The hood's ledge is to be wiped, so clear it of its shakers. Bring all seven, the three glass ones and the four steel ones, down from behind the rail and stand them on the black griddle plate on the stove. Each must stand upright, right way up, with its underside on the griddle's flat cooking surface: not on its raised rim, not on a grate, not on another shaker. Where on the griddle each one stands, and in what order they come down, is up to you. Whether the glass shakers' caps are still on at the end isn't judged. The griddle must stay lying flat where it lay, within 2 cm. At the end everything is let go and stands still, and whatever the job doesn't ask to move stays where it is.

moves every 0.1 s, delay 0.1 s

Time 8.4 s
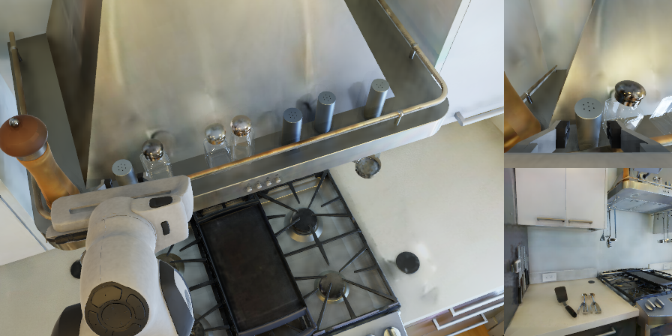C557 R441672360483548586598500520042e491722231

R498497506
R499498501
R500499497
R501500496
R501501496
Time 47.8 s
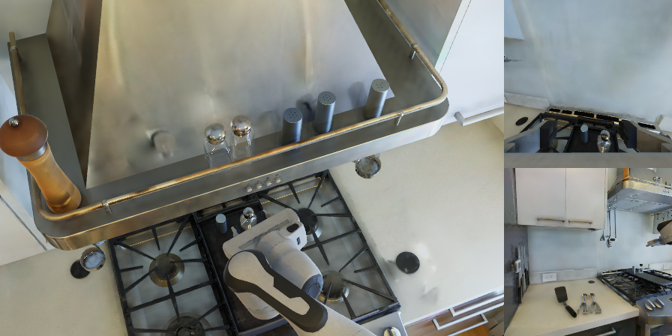C557 R487796402454542578586501551070e548746270

R493460454490513495500
R495483469490511495500
R496488474490510496500
R498500485490509498500
R496487482492509500500
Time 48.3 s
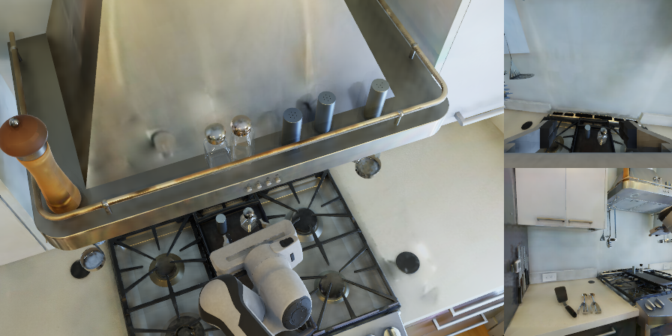C557 R484775386464545582591497541070e528729244

R497492487493508501500
R494480481493509501500
R492469475494510502500
R491456467494511503500
R490446460495511503500
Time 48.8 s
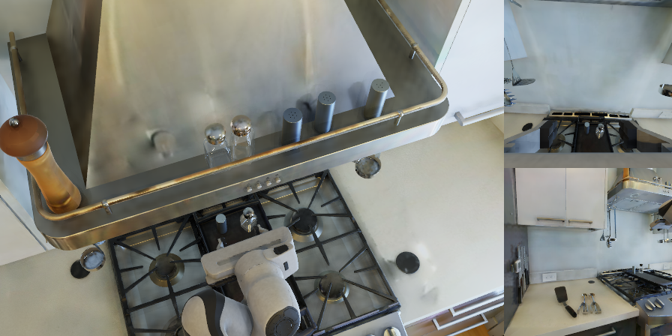C557 R482762376474548584595496531070e506727225

R492439455497510503500
R493436453498510503500
R493434454498510504500
R491434457498511504500
R489433463497513504500
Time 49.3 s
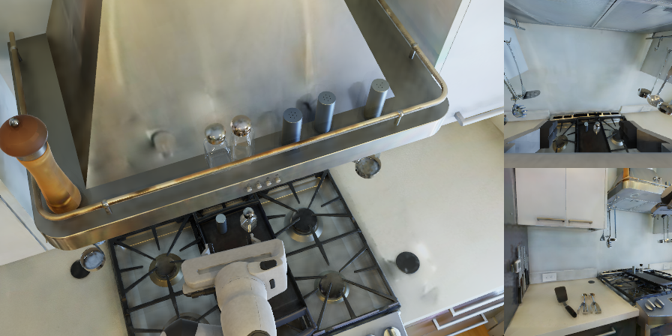C557 R478739362484549586598496520070e486735206

R487432468497514505500
R486430475497516505500
R485428480498517505500
R484425486498518505500
R483423490498519505500
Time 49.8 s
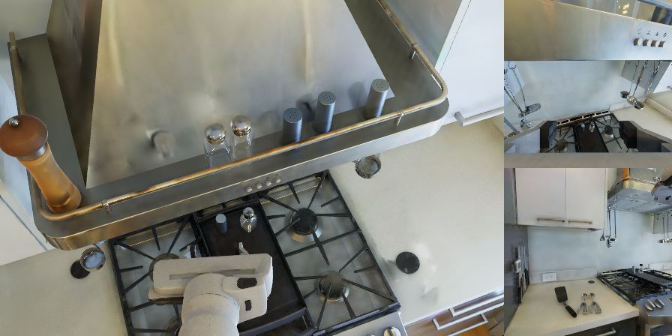C557 R473712348501548588600496501070e470743200

R482422494498520505500
R481420498498520505500
R482423509498521505500
R485425519498522506500
R491439534498522507500
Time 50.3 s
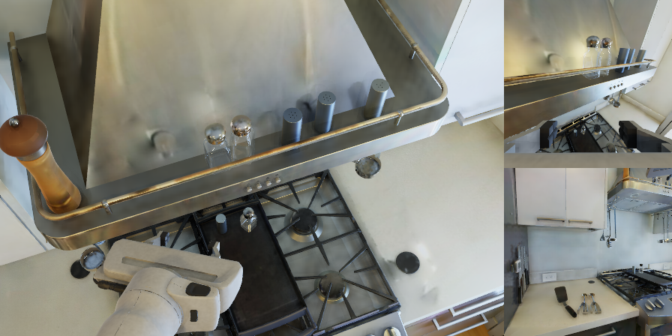C557 R465685340526547584596495473070e455743209

R497451543498521507500
R502466541498515508500
R504476533499509508500
R504482523499505508500
R502485516499503507500
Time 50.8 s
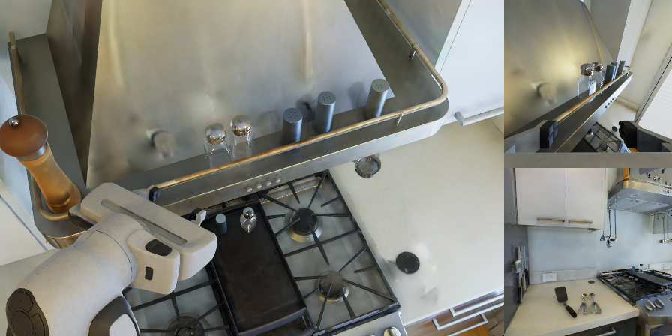C557 R463672351547547575586495449070e448735229

R500487513500503507500
R500489511500501506500
R501491510500500506500
R502493509499499506500
R502494508499498507500
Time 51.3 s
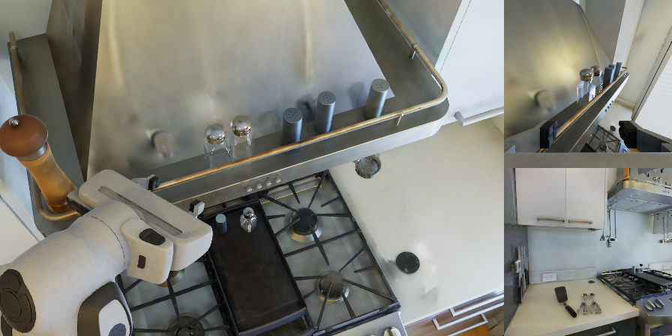C557 R462670353550547573584495445070e448734234

R502494508499498507500
R503494508499498507500
R503495508499497506500
R503497507499497504500
R501500505499498503500
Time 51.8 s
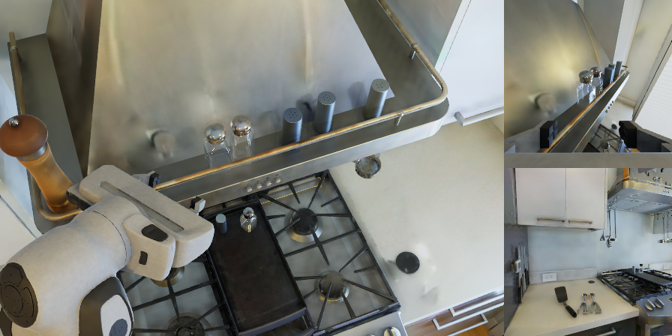C557 R463668354549549573584498445070e450732235

R498502502
R496502499
R496502497
R498501497
R500501497
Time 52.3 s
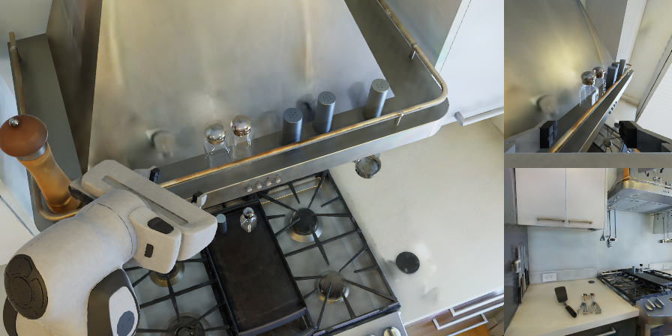C557 R463668355545551573585500447070e452731237

R502501498
R502501498
R502501498
R502501498
R502501498
R502501498
R502501498
R502501498
R502501498
R501501498
R501501498
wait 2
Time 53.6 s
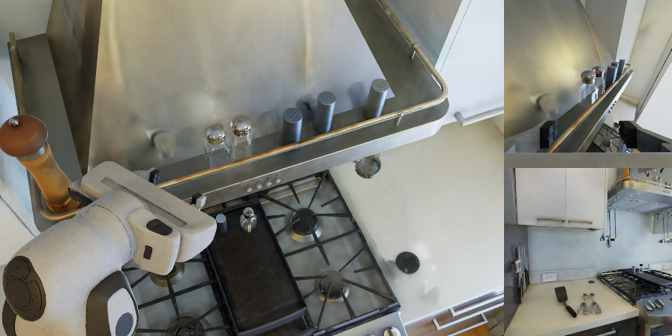C557 R463669355546551573585500447070e452731236

hold
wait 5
R502500505
R504501508
R512503520
R518506532
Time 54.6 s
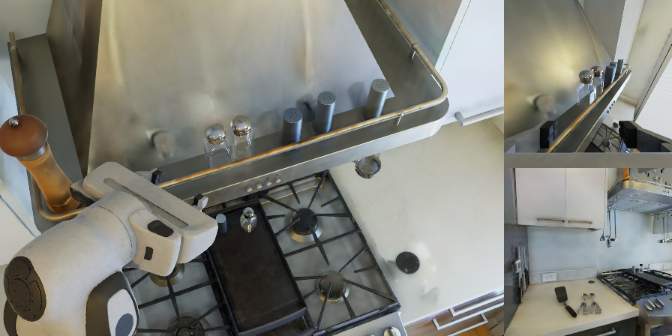C557 R464669355547550572584500445070e452731237

R522508541
R516506535
R514505535499496501500
R512503532499496501500
R508501527499496500500
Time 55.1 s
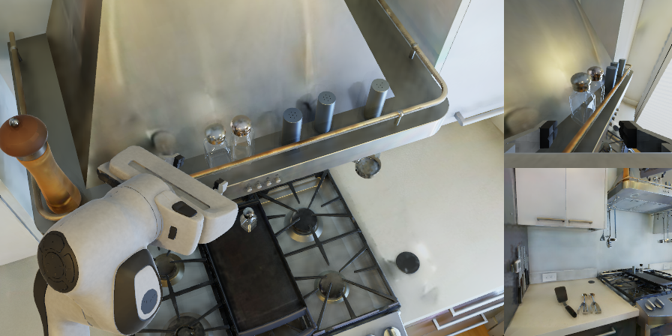C557 R472672365548550572583500444070e452730240

R508501526499496500500
R507501525499497500500
R506501524499497500500
R505500523499497500500
R504500522500497500500
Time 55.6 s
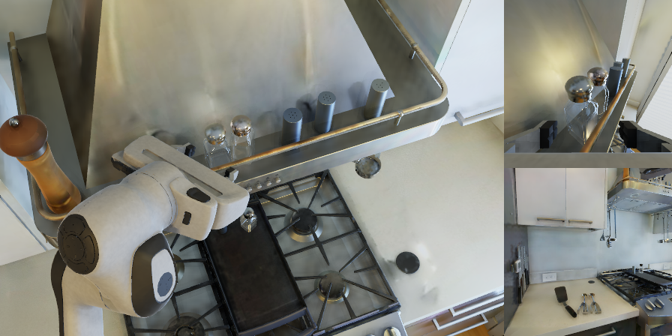C557 R475674370548550572583500444070e454729243

R504499520500496500500
R503499519500497500500
R503499519499497500500
R503500518499497500500
R501499516499497501500
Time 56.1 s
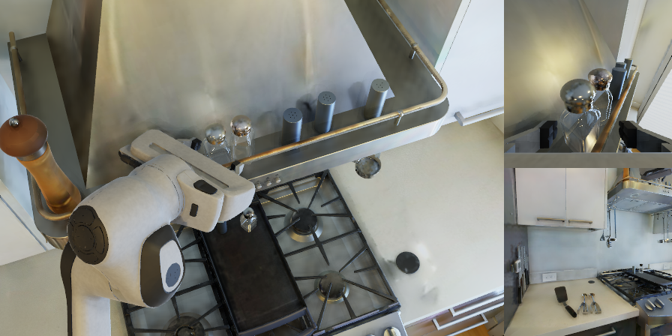C557 R477674373549549572583500444070e455728245

R500497514500497501500
R499496512500497501500
R498496512500497501500
R498496511500497501500
R498496511500497501500
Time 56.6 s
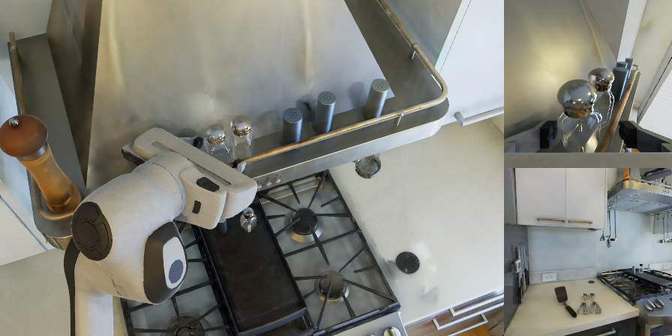C557 R478675374549550572583499444070e455728246

R498496510500497501500
R499497508
R499497505
R499499502
R498500499
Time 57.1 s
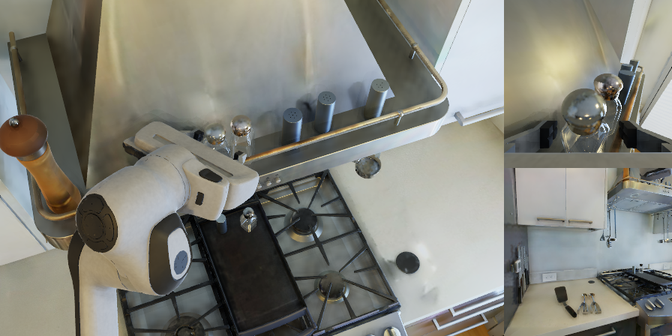C557 R478674377547550573584500446070e457726248

R497501498
R497502497
R498502497
R500502498
R502502498
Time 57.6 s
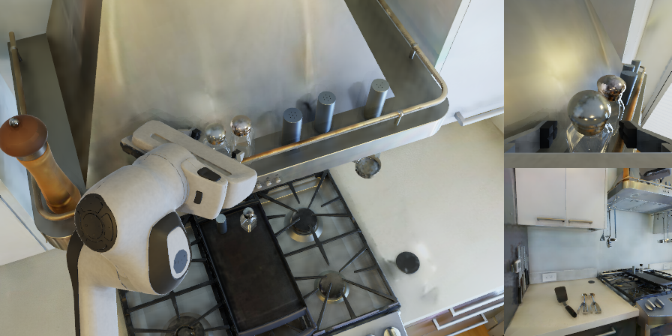C557 R477673377546550574585501447070e458726248

R502502498
R502502498
R502502498
R502502498
R502502498
R501501498
R501501498
R500500498
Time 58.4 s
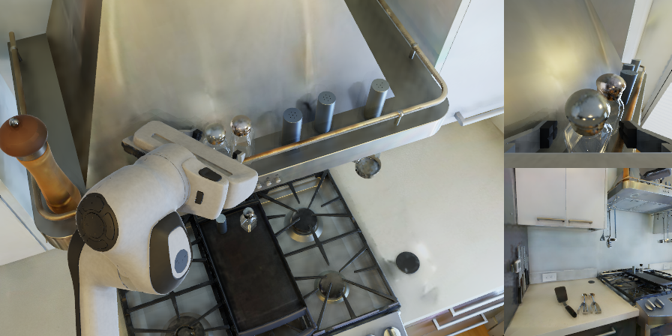C557 R477674377546550573585500447070e458726248

R500500498
R499500498
R499500498500500499495
R499500498500500499495
R499500498500500499493
R499500498500500499493
R500500498500500500495
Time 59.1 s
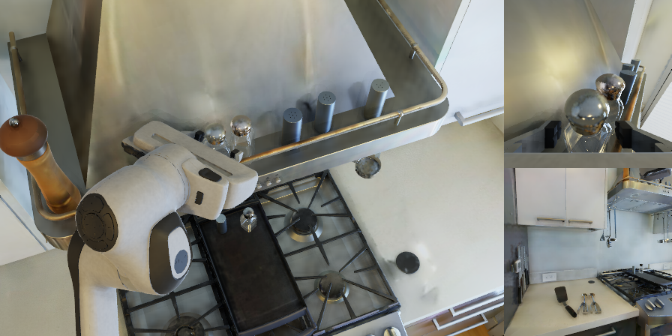C557 R477674377546550573585500447050e458726247

R500501499500500500493
R501501500500500500493
R500501500500500500493
R500501501500500500495
R500501501500500500495
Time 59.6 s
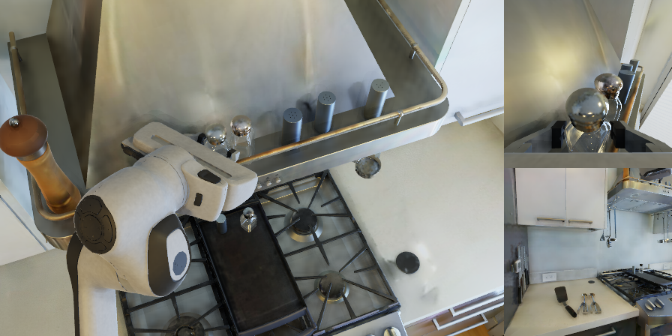C557 R477674377546550573584500446049e458726247

R497492504500500500506
R494483507
R493468509
R493454511
R501448503501495502500
R511447494501489504500
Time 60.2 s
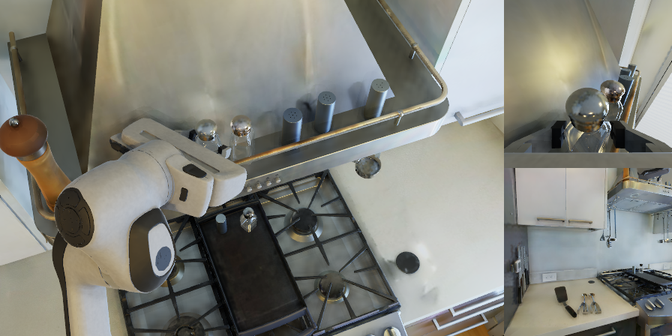C557 R473668377550549571583496445049e459726250

R522458479501483505500
R525471470500478504500
R522485465499475504500
R517493464500475503500
R513504464501475501500
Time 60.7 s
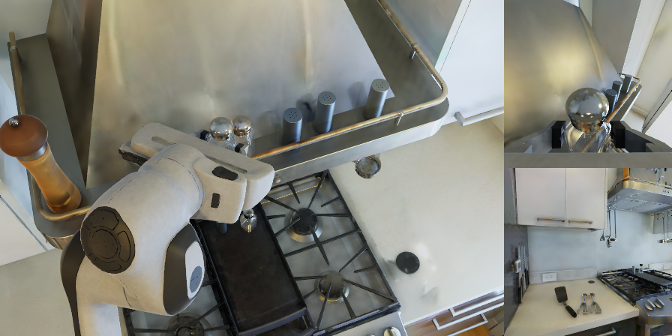C557 R482657366535551579592499460049e466723247

R510512461502475500500
R507525466502476500500
R505535472502478500500
R501544484502481500500
R497549493503483500500
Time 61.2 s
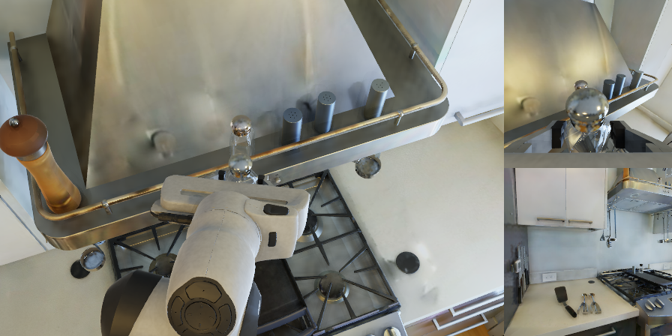C557 R487663353511552585599500488049e470725230

R495551498503484500500
R494551500503485500500
R495549500503485500500
R495546500503485500500
R495545501504485500500
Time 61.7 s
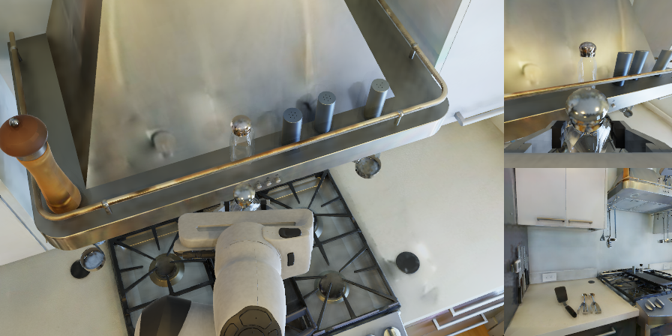C557 R488683353496553585600500505049e473730217

R494543503504486500500
R494543504504486500500
R493542506504486500500
R493541507504486501500
R493539508504487501500
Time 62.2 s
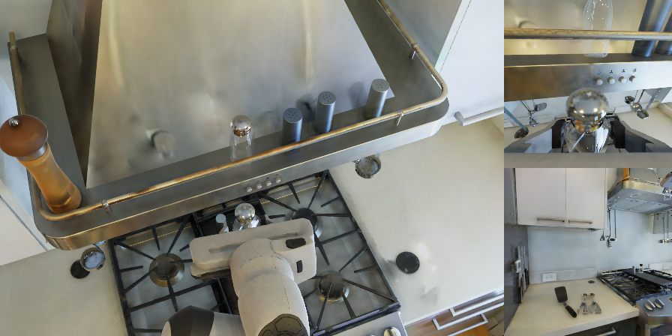C557 R488703355482553583598500521049e479733210

R492538510504487501500
R492537512505488501500
R492536513505488501500
R492535516504488501500
R492534518504488501500
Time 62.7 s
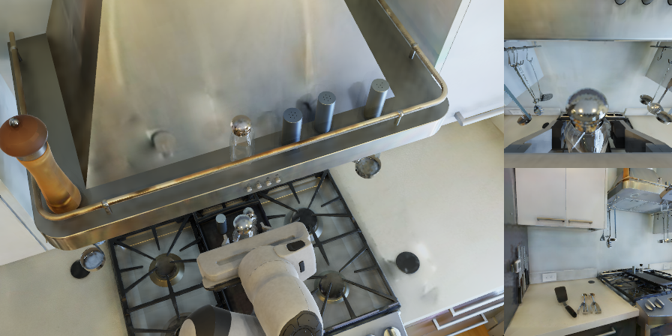C557 R486721359470553579594501535049e487733208

R492533522504489501500
R492533526504489501500
R493534530504490501500
R493534533503490500500
R494534534503491500500
